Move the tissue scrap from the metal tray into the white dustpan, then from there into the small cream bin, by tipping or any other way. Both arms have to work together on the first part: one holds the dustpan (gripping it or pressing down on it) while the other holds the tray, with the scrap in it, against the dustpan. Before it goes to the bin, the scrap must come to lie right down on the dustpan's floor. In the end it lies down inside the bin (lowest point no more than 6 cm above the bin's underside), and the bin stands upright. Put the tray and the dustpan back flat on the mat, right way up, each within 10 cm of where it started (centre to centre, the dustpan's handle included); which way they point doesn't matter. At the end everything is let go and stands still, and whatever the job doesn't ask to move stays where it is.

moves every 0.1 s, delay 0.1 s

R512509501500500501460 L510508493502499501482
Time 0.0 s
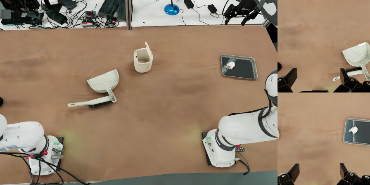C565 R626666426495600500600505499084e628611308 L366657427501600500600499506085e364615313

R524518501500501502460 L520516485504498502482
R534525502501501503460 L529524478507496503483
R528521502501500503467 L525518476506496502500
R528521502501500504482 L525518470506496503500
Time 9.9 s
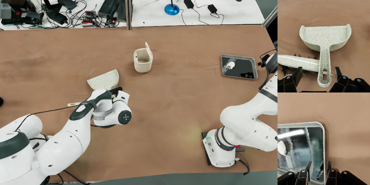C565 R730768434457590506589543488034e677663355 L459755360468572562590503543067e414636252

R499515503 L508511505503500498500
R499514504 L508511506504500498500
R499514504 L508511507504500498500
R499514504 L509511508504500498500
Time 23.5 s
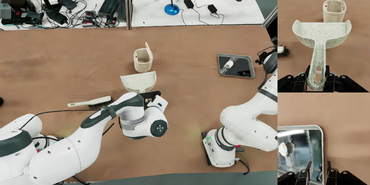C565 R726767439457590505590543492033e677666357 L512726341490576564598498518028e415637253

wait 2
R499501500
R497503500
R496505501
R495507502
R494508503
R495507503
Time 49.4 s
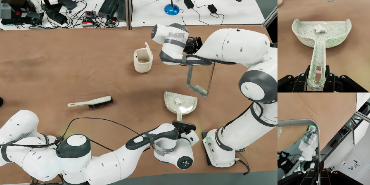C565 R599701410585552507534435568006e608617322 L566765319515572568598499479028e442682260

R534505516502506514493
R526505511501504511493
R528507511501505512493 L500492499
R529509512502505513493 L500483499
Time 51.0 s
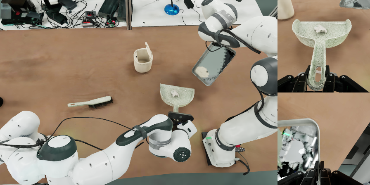C565 R640710429557582492573454551006e622615324 L555744325514572568598497483028e434663254

R529514521504507515493 L449481517500501503490
R522511519503506511493 L457485513500502503490
R526514519503506511493 L456484513499502503490e473468486
R527518518503507512493 L454483514499502503490e472467488
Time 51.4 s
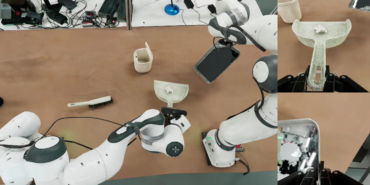C565 R648712432548587491580461546006e625615325 L547740330513572568599498484028e430656252

R532521519503507513493 L450481516499501502490
R525516517503506510493 L459487511
R528517515503506510493 L457487511497501502490
R528519513503506511493 L456486512497502502490
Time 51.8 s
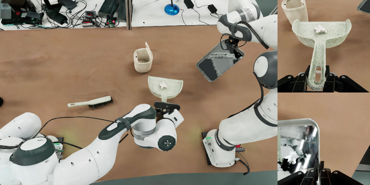C565 R658717433538592489586469540006e628616328 L538734334511573568599498485028e425649250

R533522512503507513493 L452483516498502502490
R526517512503506510493 L459488512498502502490
R529517512504506510493 L457488511498502502490
R530518513504507510493 L456487512497502503490
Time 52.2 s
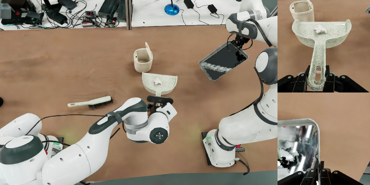C565 R667722433529595488591477535006e631618330 L529729339511574567599498487028e419642250

R534521512504507512493 L452484515498502503490
R528516512503506509493 L461489510498502502490
R531518513503506509493 L461490510497502502490
R532519513504507510493 L460490512496502502490
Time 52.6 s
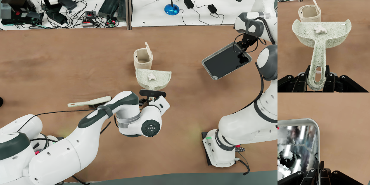C565 R678727433518598488595486528006e635620334 L519723345509574566599498489028e413635252

R537522514504508511493 L456486516496502503490
R530517513504506508493 L464491511496503502490
R533519513504506509493 L469491514493503503490
R532521514504507510493 L473490518490504503490
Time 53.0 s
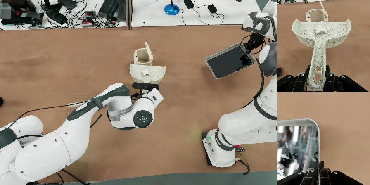C565 R686732433509599488597494523006e639622338 L512717350508575565600498490028e408630254

R537524513504508512493 L474485525488503504490
R530519513504507509493 L477490519490503504490e484479528
R532523511503508510493 L484490521487503504490e488481536
R531525511503508511493 L492487522485503504490
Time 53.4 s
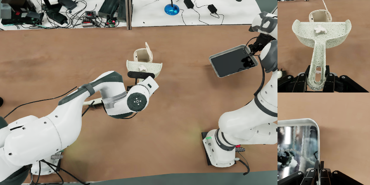C565 R696737434499600490599503517006e644626342 L506711358508580559599498490028e404625261

R533528511503509513493 L497483526483502504490
R527522510503507510493 L500487518485502503490
R528525510503508511493 L501494506489503502490
R528527511503509512493 L501502494493503502490
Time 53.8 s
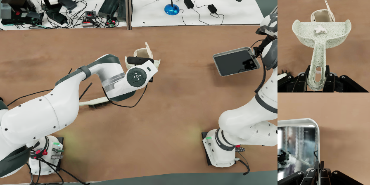C565 R705744433488599493599512510006e651632347 L505705368506586550600499490028e404622271

R530530511503510515493 L501508486495503502490
R525523511503508511493 L501510486496503502490
R528526511503508512493 L499509489496502502490
R528528512504508512493 L498506493497501502490
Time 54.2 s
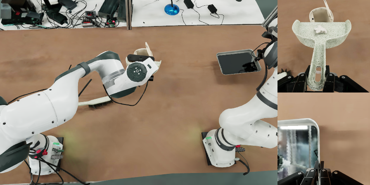C565 R713752433477597495597523502006e659639351 L506705367507588547599499489028e403621274

R530531512504509514493 L497504498
R525525511503507511493 L498502500
R524530511503507510493 L499500501
R521532512503507508493
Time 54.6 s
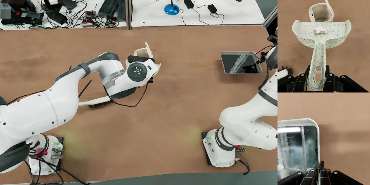C565 R720760433467594498594533496006e668649353 L505706365506589544599500488028e403621274

R518533513503507508493
R516530512503506507493
R511527511503504505493
R507523511503503503493
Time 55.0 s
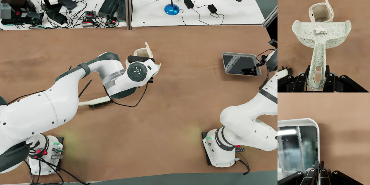C565 R725769433462592501592538492006e674658355 L505706365506590544599500488028e403621274

R504519511503503502493
R502516511503503501493
R503513511503503500493
R504511510503503500493
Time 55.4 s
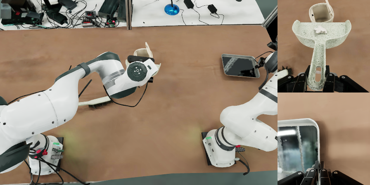C565 R726774433461592501592539492006e676662356 L505706365506589544599500488028e403621274

R503512510503503500493
R503513509503503500493
R503514509503503500493
R502513509503503500493
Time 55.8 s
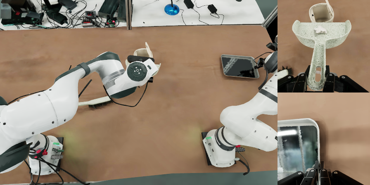C565 R726776433462592501592538492006e676663356 L505706365506589544599500488028e403621274

R502510509503502500493
R502507509503502500493
R502505508502502501493
R502504508502503501493
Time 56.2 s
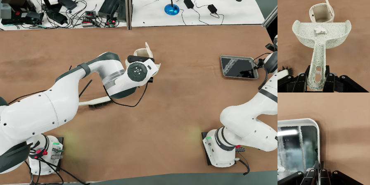C565 R726778434462593501592538492006e676664357 L505706366505589545599500488028e403621274

R502504508502503501493
R502504507502502500493
R503503505
R502502503
R501501502
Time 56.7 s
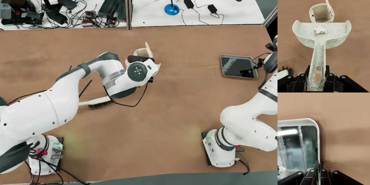C565 R727779435462592503592538491006e676665357 L505706366505589545599500488028e403621274

hold
hold
hold
hold
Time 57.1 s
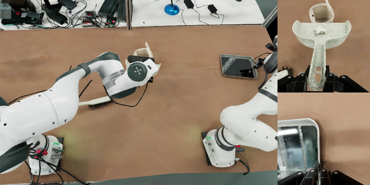C565 R727779436462592504592538491006e676666357 L505706366505589545599500488028e404621274

R500498500500501500514 L502496514497500500490
R501497500500501500510 L503492528494500500490
R501497499500501500510 L503492530495501501490
R502494499 L504488535492500501490
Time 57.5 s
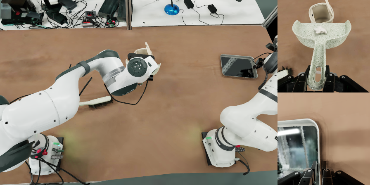C565 R727779436462592504592538491016e677666357 L505705369506591542599499488028e405622275

R502491498 L506485534489500502490
R505483497499500501508 L508481530488500502490
R507475496499500501508 L508479529489500502490
R510464494498500501517 L509478526489500502490
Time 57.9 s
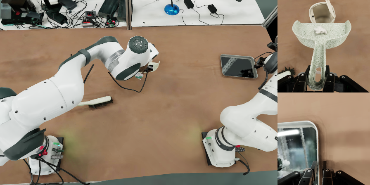C565 R729777437462592505592538491020e677665356 L505701377504595530599500488028e410624283

R512458493498500501509 L509479522490500501490
R509464492498500500508 L508483518494500501490
R509467491 L507484518495500500490
R507472490496500500500 L506485516496500500490
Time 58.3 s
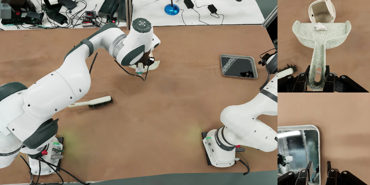C565 R733767437461592507592539491033e678665355 L506698382502598520599500488028e416629290

R505475490496499500500 L505484515495500500490
R505478490496499499500 L503483516496500499490
R505483490496499499500 L502483515497499499490
R502488489495499499500 L502483516497499499490
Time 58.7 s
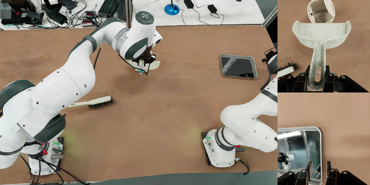C565 R735761438461592508591540491033e679664354 L507697385501599515599501487028e419632294

R501492488495499499500 L502482515497499499490
R500495489495499499500 L502482516497499499490
R500497489495499499500 L502482517497499498490
R500497489495499499500 L502481518497499498490
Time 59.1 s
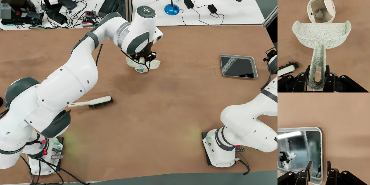C565 R736759438460591508591540491033e679664353 L508695386500599510599502487028e421635298

R500498489495499498500 L501481516
R500498491496499498500 L500482514
R499498494497499499500 L500483511
R498498496 L499483509
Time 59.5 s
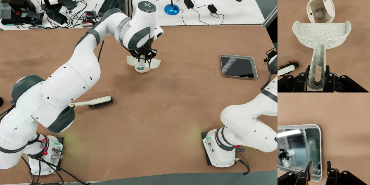C565 R736759436461592505591539491033e679664353 L508695389499600508599502487028e423638302

R498498498 L499483508
L498483508
L497485507
L497489504
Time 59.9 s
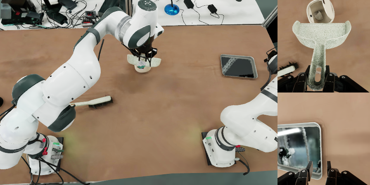C565 R736758435461592504592539491033e679663353 L509693390500600509599501487028e423638303

L498494500
L499497497
L499499496
L499500497
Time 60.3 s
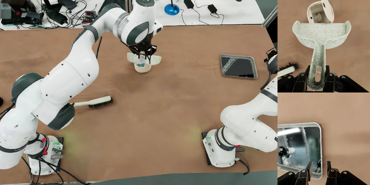C565 R736758435462592503592539491033e679663354 L508690391502600508599499487028e422638304

L498501499
L497502500
L497502500
L497502500
L498501500
L498501500
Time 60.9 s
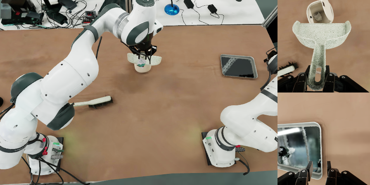C565 R735759435461592503592539491033e679663354 L508691391502600508599499488028e422637304

hold
hold
hold
hold
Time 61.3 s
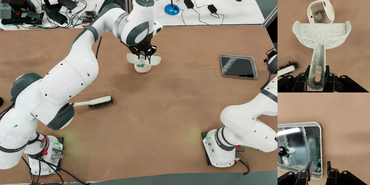C565 R735759435461592503592539491033e679663354 L508691391501600508599499488028e422637304

hold
hold
hold
hold
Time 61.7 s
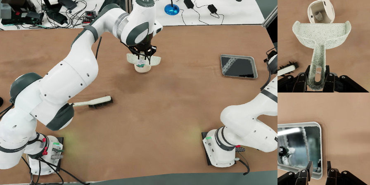C565 R735758435461592503592539490033e679663354 L508691390501600508599500488028e422637303

hold
L499500487502500500490
L497499472505500499490
L495499457506500499490
L494499460504500499490
L489502458504500498490
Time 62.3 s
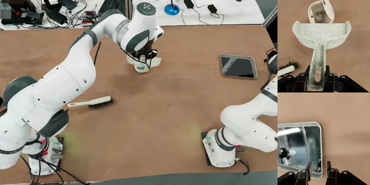C565 R735758435461592503592539490033e679663353 L508690382501599515599501488028e418631295

L484504462505499498490
L482506460507498498490
L486505467504498498490
L480513473507495499490e464479480
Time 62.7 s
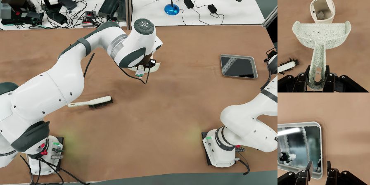C565 R735758435461592503592539490033e679663353 L505692370501597522599502489028e408624286

L473519484511492499490
L474519491512491499490
L472524494512490499490
L471526499513488500490
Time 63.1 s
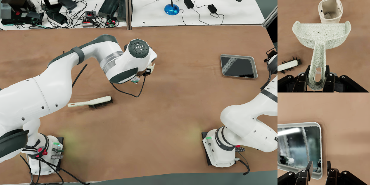C565 R736758435461592503592539490033e679663353 L499697366498594533600504496028e400619281

L475520505511490499490
L474521508513489500490
L472520510515487500490e502505469
L477515511514488500490e506507468
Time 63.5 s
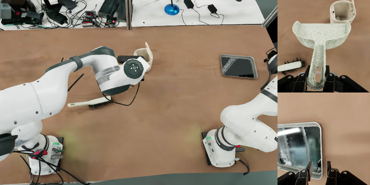C565 R735759435461592503592539491033e679663354 L490707364493590542600505507028e395617278

L474514514517487500490
L472513519521486501490
L476507520521487502490
L474509520523487503490
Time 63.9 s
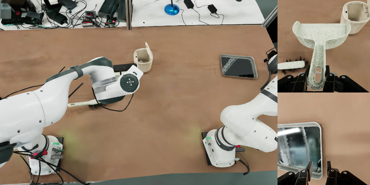C565 R735759435461592503592539491033e679663353 L481718363486586549598504520028e396618271

L472510522524486503490
L475508521523488503490
L479515520521489503490
L484520520519491502490
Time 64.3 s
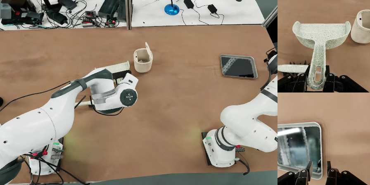C565 R735759435461592503592539491033e679663353 L474725364479579558595503530028e400623262

L486527520517492502490
L490518521514494501490
L494521521511495501490
L499525520508496500490
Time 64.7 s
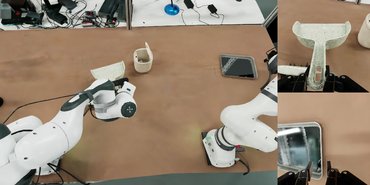C565 R735758435461592503592539491033e679663353 L469735364474572565594502535028e407629255

L502533518507496500490
L502525517506496499490e531533487
L502528518506496499490
L502530518506497499490
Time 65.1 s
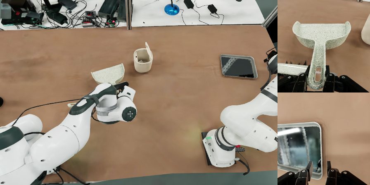C565 R735758435461592503592539491033e679663353 L469745364473571566593502536028e413634255

L503533517506497500490
L502530517505497500490
L502525518505497500490
L504520519505497499490
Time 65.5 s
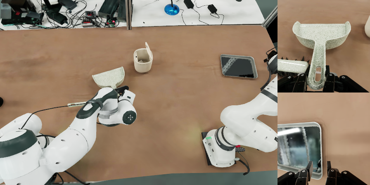C565 R735758435461592503592539491033e679663353 L468756364473570566593502536028e418639254

L505516518505497499490
L506513517505497498490
L507510517504497499490
L507507517504497499490
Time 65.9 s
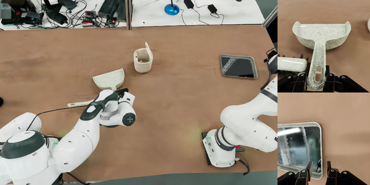C565 R735758435461592503592539491033e679663353 L468761364473570567593502536028e421643254

L507507517504497499490
L507507517504497498490
L507508517504497498490
L507508517504497499490
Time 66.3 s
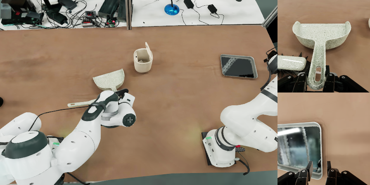C565 R735758435461592503592539491033e679663353 L468764364473570567593502536028e423644254

L507506517504497499490
L507503517504497499490
L506502517504497499490
L506501517504497499490
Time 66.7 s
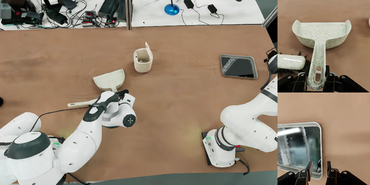C565 R735758435461592503592539491033e679663353 L468765365473569567593502536028e424646254

L506501517504497499490
L505501516503498499490
L503501513503499500490
L501500507
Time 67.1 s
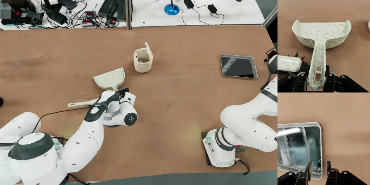C565 R735758435461592503592539491033e679663353 L469765368473569567592499539028e426648254

L500500503
L499499499
L499498498
L499498497
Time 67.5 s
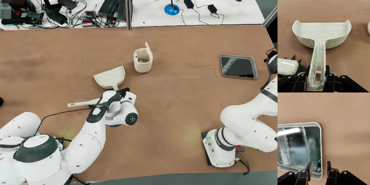C565 R735758435461592503592539491033e679663353 L470766370472567569592498539028e427651253

L499498497
L499498497499500500538
L499497497499500500538
L498497497499500500538
